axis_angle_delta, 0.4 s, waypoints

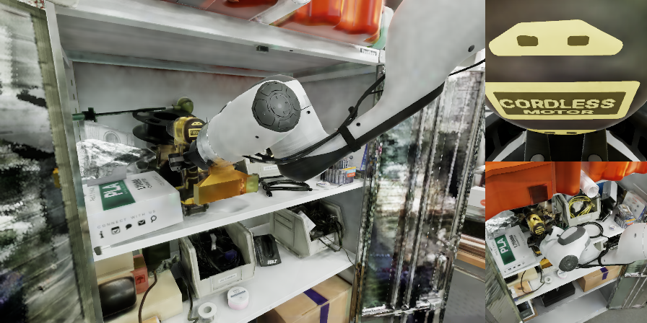R 735 312 440, 91 13 -40, 14 -99 -1, 37. Camera 172 452 572, 87 -45 -21, -46 -89 0

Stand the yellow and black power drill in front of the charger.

position: 0.2 0.1 1.4; rotation: 0.01 -1.00 -0.06 1.5; gripper: 0.0
